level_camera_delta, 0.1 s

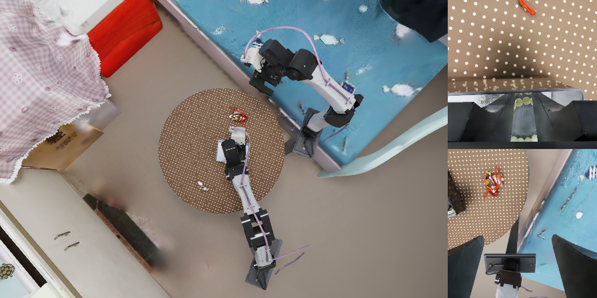R 146 1098 396, -45 88 16, 36 1 93, 87. L 65 1382 182, 18 73 66, 98 -15 -11, 22. Camera 1405, -1 99 12, 100 1 0

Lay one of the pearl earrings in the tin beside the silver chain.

R500500500 L499496501501500500515
